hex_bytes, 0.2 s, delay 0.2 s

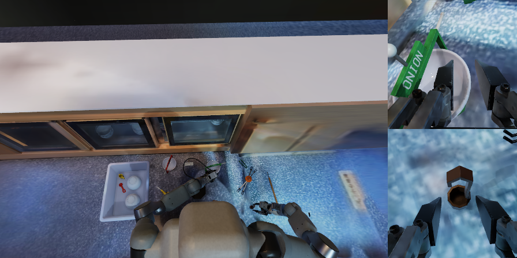R 457 1478 173, -56 82 16, 29 1 96, 39. L 193 1414 424, 64 56 52, 47 25 -85, 23. Camera 1508, 1 87 50, 100 -1 0

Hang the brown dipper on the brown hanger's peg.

8037FE84B8008008009B08107FB8047FB80280CC33
